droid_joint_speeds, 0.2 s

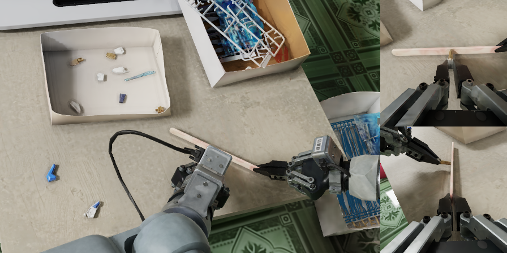R joints -41 23 -31 90 44 11 -33, 417 -175 14, 35 79 -51, 91 -41 0, 4. L joints 42 -60 42 -108 -49 22 -43, 429 -87 20, 71 -43 -55, -52 -85 0, 8. Camera 3 199 855, 50 -26 -83, -13 -97 22

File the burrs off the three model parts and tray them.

[0.00, 0.00, 0.00, 0.01, 0.00, 0.00, 0.00, 1.00, 0.05, -0.27, 0.09, 0.07, 0.08, 0.06, -0.20, 1.00]
